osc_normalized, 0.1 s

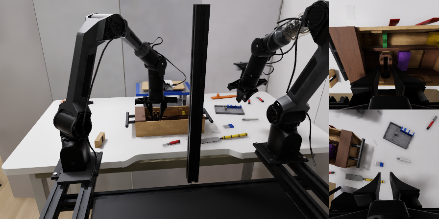R 229 -270 132, 32 8 -94, 26 -97 0, 22. L 258 60 57, 1 0 -100, 0 -100 0, 27. Camera -617 126 475, 91 -10 -40, -11 -99 0

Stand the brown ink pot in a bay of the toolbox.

[0.000, 0.000, 0.000, 0.000, 0.000, 0.000, 0.55, 0.002, 0.000, -0.009, 0.000, 0.000, 0.000, 1.00]
